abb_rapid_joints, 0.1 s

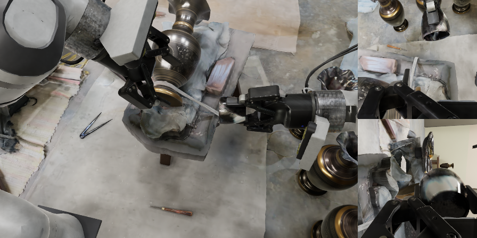R joints 1 -17 -9 -157 71 93 -49, 328 -92 427, -9 98 -20, 3 20 98, 62. L joints -7 -51 -16 -157 -55 122 -81, 315 34 503, 18 -64 -75, -97 1 -24, 88. Camera 3 -46 899, 51 11 -86, 22 -98 0
T_ROB_R: MoveAbsJ [0.7,-16.8,-8.9,-157.0,70.9,93.4,-49.4], vmax, fine, tool0;
T_ROB_R: g_MoveTo 62.5;
T_ROB_L: MoveAbsJ [-7.3,-50.8,-15.6,-156.5,-54.9,122.5,-81.0], vmax, fine, tool0;
T_ROB_L: g_MoveTo 87.6;

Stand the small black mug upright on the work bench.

T_ROB_R: MoveAbsJ [1.8,-13.2,-10.3,-156.6,74.3,87.4,-54.7], vmax, fine, tool0;
T_ROB_R: g_MoveTo 21.8;
T_ROB_L: MoveAbsJ [-7.7,-49.8,-16.7,-155.9,-58.7,122.3,-87.0], vmax, fine, tool0;
